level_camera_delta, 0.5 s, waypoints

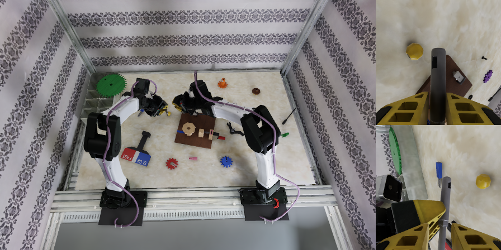R -68 826 592, -79 52 33, 48 85 -20, 19. L -125 859 593, 53 78 34, 60 -63 50, 13. Camera 957, -1 87 50, 100 1 0

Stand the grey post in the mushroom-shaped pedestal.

R473509483483496502499 L485511517496487495487
